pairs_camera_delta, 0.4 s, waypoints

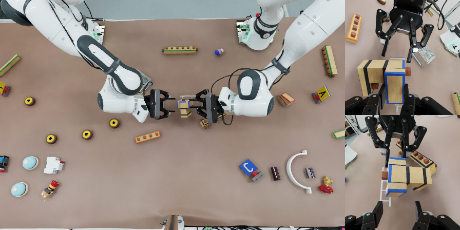R 2 -48 1008, 81 0 59, -1 100 1, 56. L 96 -56 986, -76 -7 64, -11 -97 -24, 31. Camera 1038, -2 -35 -94

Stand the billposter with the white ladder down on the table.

R: position x=-27 y=-58 z=-21 rotation rx=-14.3 ry=-15.4 rz=+6.0 grip=+19 | L: position x=-36 y=-40 z=+13 rotation rx=+15.5 ry=-2.0 rz=-16.1 grip=-30
